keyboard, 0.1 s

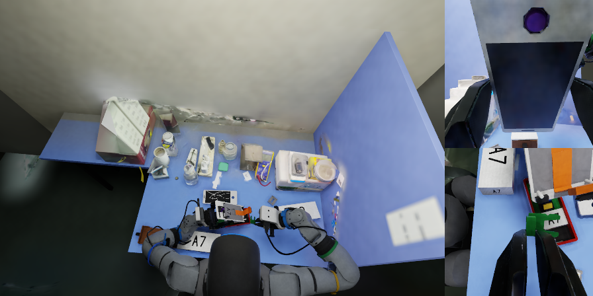R 143 860 172, -72 69 5, 12 6 99, 7. L 34 825 203, 85 -52 12, 13 0 -99, 64. Camera 1026, 1 87 50, 100 -2 0

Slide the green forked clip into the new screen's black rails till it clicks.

R> a11 r15 s1 i1 q2 j4 x6 L> x11
